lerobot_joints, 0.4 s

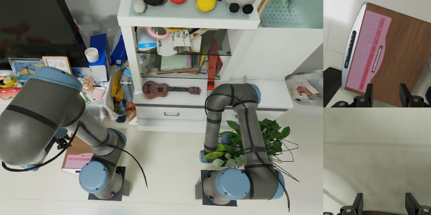R joints -87 -178 -131 25 78 -87, 226 -455 36, -20 -20 -96, 98 0 -21, 60. L joints -14 -98 -143 -38 89 -33, 207 544 399, -2 -12 -99, 94 32 -6, 40. Camera -87 2 1426, 47 2 -88, 4 -100 0
{"right_j1.pos": -87.1, "right_j2.pos": -177.5, "right_j3.pos": -131.3, "right_j4.pos": 25.5, "right_j5.pos": 77.6, "right_j6.pos": -87.3, "right_grip.pos": 69, "left_j1.pos": -14.3, "left_j2.pos": -97.8, "left_j3.pos": -143.0, "left_j4.pos": -37.5, "left_j5.pos": 89.5, "left_j6.pos": -33.4, "left_grip.pos": 45}

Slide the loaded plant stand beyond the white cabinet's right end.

{"right_j1.pos": -92.9, "right_j2.pos": -176.5, "right_j3.pos": -129.9, "right_j4.pos": 24.3, "right_j5.pos": 75.9, "right_j6.pos": -93.0, "right_grip.pos": 69, "left_j1.pos": -14.3, "left_j2.pos": -97.8, "left_j3.pos": -143.0, "left_j4.pos": -37.5, "left_j5.pos": 89.5, "left_j6.pos": -33.4, "left_grip.pos": 45}
